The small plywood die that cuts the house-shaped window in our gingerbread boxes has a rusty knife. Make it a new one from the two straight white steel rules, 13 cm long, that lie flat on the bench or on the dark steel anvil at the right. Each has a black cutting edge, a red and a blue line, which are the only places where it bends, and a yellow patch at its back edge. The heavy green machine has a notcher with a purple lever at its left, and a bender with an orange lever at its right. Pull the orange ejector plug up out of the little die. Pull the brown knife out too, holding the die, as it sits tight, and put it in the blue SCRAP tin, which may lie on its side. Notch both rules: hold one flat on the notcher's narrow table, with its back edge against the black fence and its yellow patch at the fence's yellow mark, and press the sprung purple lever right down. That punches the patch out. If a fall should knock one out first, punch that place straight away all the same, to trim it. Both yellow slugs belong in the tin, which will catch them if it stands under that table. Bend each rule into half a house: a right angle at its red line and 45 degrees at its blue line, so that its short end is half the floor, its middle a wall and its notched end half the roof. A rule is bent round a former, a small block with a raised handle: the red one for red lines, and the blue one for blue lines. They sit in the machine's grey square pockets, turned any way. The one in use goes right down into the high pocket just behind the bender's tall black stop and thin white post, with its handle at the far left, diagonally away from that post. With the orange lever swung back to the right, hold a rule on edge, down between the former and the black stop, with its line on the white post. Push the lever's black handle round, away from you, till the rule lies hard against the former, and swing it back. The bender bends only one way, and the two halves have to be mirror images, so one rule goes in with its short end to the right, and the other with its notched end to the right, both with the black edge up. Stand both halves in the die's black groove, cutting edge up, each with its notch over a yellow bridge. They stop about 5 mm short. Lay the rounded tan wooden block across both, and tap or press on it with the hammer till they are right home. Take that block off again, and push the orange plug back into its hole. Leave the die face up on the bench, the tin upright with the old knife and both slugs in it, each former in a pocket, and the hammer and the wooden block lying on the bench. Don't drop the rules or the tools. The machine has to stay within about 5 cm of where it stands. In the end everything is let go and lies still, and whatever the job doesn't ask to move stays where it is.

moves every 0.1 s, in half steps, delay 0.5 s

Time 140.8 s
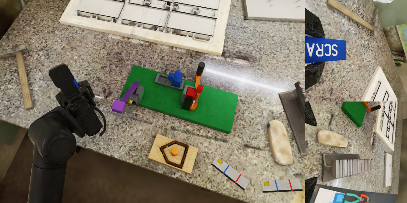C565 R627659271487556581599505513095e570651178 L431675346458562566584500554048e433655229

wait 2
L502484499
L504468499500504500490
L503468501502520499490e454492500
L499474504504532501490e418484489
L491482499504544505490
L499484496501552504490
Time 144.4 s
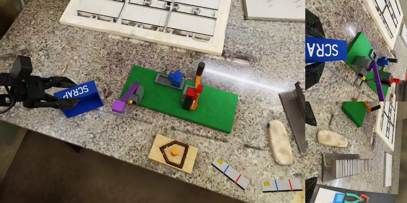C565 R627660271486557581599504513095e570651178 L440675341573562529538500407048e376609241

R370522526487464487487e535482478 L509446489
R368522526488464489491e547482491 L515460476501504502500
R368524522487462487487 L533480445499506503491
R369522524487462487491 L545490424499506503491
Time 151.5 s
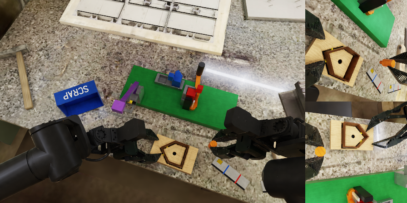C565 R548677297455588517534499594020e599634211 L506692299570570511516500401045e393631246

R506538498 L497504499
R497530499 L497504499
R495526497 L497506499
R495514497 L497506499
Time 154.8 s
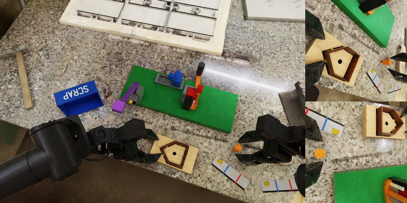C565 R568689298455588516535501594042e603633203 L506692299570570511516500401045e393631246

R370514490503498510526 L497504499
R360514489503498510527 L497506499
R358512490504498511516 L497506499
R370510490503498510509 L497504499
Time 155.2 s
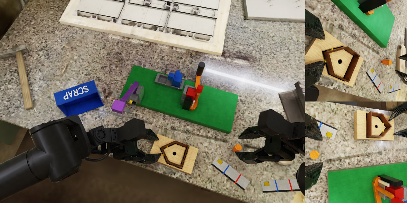C565 R563682298455587518536499593051e603633204 L506692299570570511516500401045e393631246

R387510488501500508500 L497504499
R420518493500500506500 L497506499
R448526496502498506500 L497506499
R480540498 L497504499
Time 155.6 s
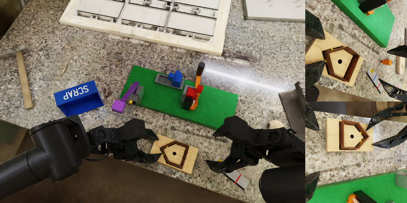C565 R539684296450584520536499593084e594640206 L506692299570570511516500401045e393631246

R494548496 L497504499
R501532497 L497506499
R502512499 L497506499
R501500504500502500460 L497504499
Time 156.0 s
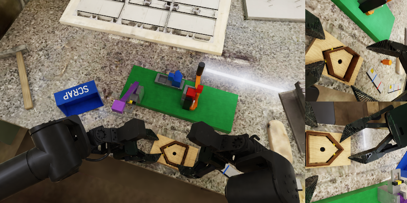C565 R519687295445581521536499593090e584645208 L506692299570570511516500401045e393631246

R503500503500502500460 L497504499
R505500503500500500460 L497506499
R504502501500500500460 L497506499
R503502501500500500460 L497504499
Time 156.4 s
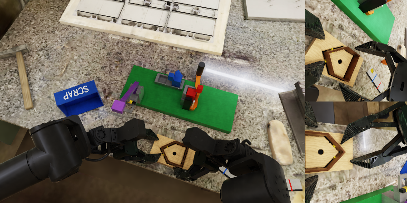C565 R517694294445581521535500594090e582647205 L506692299570570511516500401045e393631246

R503500501500500500460 L497504499
L497506499
L497506499
L497504499
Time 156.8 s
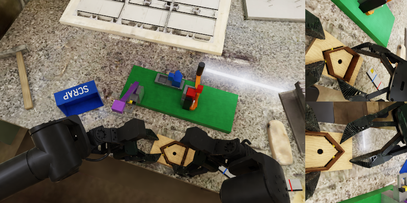C565 R517694295444580521535500594074e582647205 L506692299570570511516500401045e393631246

L497504499
L497506499
L497506499
L497504499
L497504499
L497506499
L497506499
L497504499
L497504499
L497506499
R502492499 L497506499
R502482499 L497504499
R501472502 L497504499
R496466506 L497506499
R496460506 L497506499
R494456502 L497504499
R494446502 L497504499
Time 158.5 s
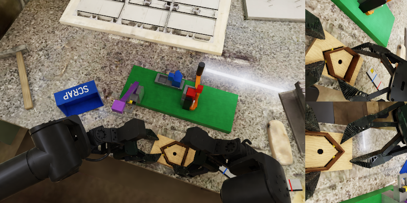C565 R518693294445581520536501593074e582647206 L506692299570570511515500401045e393631246

R494440502 L497504499
R495460504 L497506499
R494484502 L497506499
R495498497 L497504499
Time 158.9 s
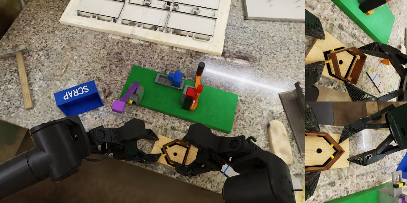C565 R518687294445581521536501593074e583646208 L506692299570570511516500401045e393631246

R495498497 L497504499
R495498497 L497504499
R495498497 L497504499
R493500498 L497504499
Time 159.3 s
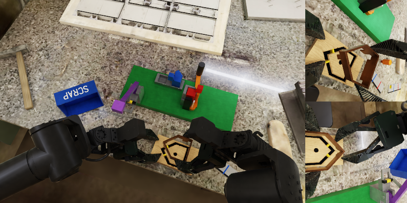C565 R518679295445580521536500593074e585644211 L506692299570570511516500401045e393631246

R496500499 L497504499
L497504499
L497504499
L497504499
L497504499
L497504499
L497504499
L497504499
L489478497
L480452496
L475444506504500501500
L475450512511500501500
L461466517523498505500
L454472521536496507500
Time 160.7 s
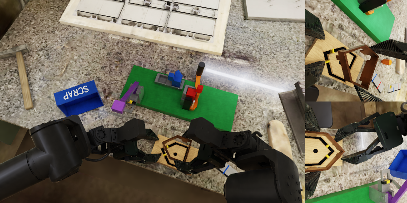C565 R517679295444580521535500594074e585644211 L505692299570571511516500401045e392630246

L440478522544498511500
L427482522546498512500
L421486524549496514500e451414466
L421490517547496514500e461420471
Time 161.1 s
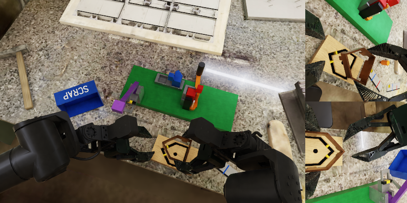C565 R517679295444580521535500594074e585644211 L499685300568572515517504402045e387624245

L424492512545498515500
L423492517547498514495
L423496517545496515494
L416500519545494515495
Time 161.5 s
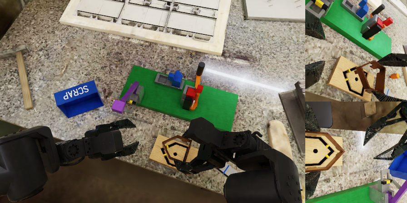C565 R517679295444580521535500594074e585644211 L483680309560566545520543412045e376609239

L419494522546494512500
L418494525546494512500
L420494526547494514500e501514472
L420496526547494514500e505524477
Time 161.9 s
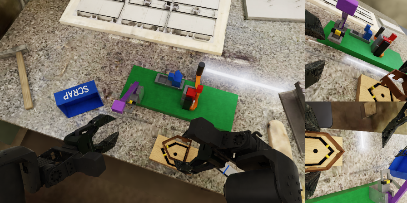C565 R517679295444580521535500594074e585644211 L469677314553553566516570431043e371599233

L425492529544494513500
L430490529544496511500
L447492524534496508500
L460498519523496507500
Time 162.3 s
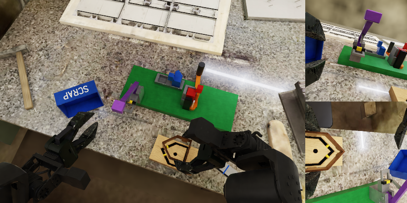C565 R517679295444580521535500594074e585644211 L450674321544528585509593465040e371599226

L485492513513498502500
L498496507
L505494503
L504496501
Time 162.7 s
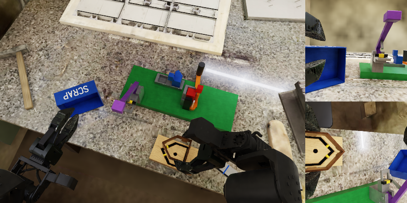C565 R517679295444580521535500594074e585644211 L437672325540507591502600492040e372604223

L505496503
L505496503
L503496501
L503496501
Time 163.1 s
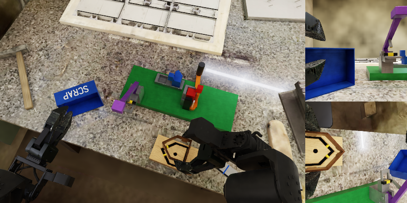C565 R517679295444580521535500594074e585644211 L433672327538501592499600500040e373607222

L504496501
L505494503
L505494503
L505494503
L505494503
L516494529499500498481
L526492553499498498481
L525490557501498497485
L520492548502498499494
L515496533
L512496523
L504500513
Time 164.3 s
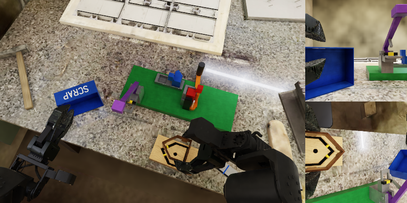C565 R517679295444580521535500594074e585644211 L435672330538501593499600499031e374609223

L502500506
L502502499500502500479
L502502499499502498479
L502500499500500500485
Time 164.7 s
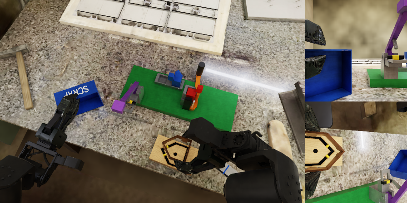C565 R517679295444580521535500594074e585644211 L438671338537501593499600499021e376614226

hold
hold
hold
hold
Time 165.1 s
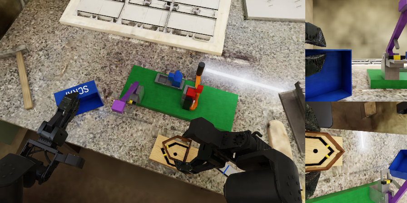C565 R517679295444580521535500594074e585644211 L438671339537500593500600500009e376614226

hold
hold
hold
L500478500
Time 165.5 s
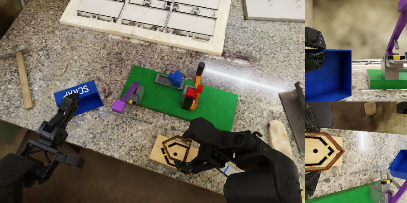C565 R517679295444580521535500594074e585644211 L438671339537500593499600500003e376614226

L498454501
L491446499499500496497
L484452497498498492497
L465464488487490479497
L453468486477484469497
L447472479472480465497
L444476476469478464497
L465484476471478463497
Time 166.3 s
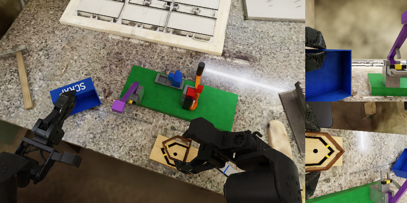C565 R517679295444580521535500594074e585644211 L436665339535503594502600496003e373607224

L486490477474480464497
L513500477473480463497
L525506479471478461497
L544510481471478461497e524550477
